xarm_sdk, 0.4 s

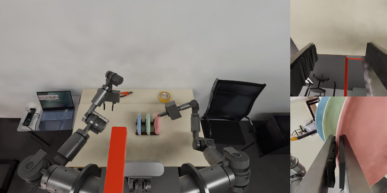R 526 -162 205, -16 90 -42, -29 -44 -85, 4. L 536 248 306, -38 12 -92, -6 -99 -11, 56. Camera -131 -3 1478, 56 -3 -83, -1 -100 2
right.set_servo_cartesian([525.9, -162.2, 205.2, -116.1, 19.0, 0.8])
right.set_gripper_position(31)
left.set_servo_cartesian([535.9, 248.0, 306.0, -173.2, 22.6, -0.6])
left.set_gripper_position(494)

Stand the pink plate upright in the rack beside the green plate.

right.set_servo_cartesian([525.6, -160.4, 202.3, -116.5, 18.9, 0.7])
right.set_gripper_position(0)
left.set_servo_cartesian([535.8, 247.8, 306.1, -173.2, 22.6, -0.5])
left.set_gripper_position(489)
